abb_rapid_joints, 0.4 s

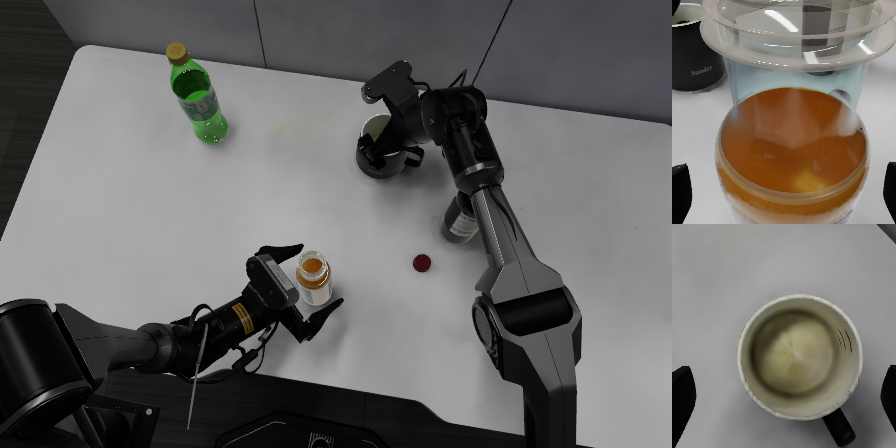R joints 25 142 -136 9 65 -26, 521 -37 130, 31 32 -89, 73 -68 0, 99. L joints -46 104 -22 -1 -54 1, 274 41 93, 65 -63 -42, -69 -72 0, 99. Camera 99 -23 864, 33 6 -94, 17 -98 0
T_ROB_R: MoveAbsJ [24.8,141.7,-135.7,8.9,65.3,-26.0], vmax, fine, tool0;
T_ROB_R: g_MoveTo 98.6;
T_ROB_L: MoveAbsJ [-45.9,103.6,-21.7,-1.0,-53.7,1.2], vmax, fine, tool0;
T_ROB_L: g_MoveTo 98.9;

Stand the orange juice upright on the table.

T_ROB_R: MoveAbsJ [24.8,141.7,-135.4,8.9,65.3,-26.0], vmax, fine, tool0;
T_ROB_R: g_MoveTo 98.9;
T_ROB_L: g_MoveTo 95.2;
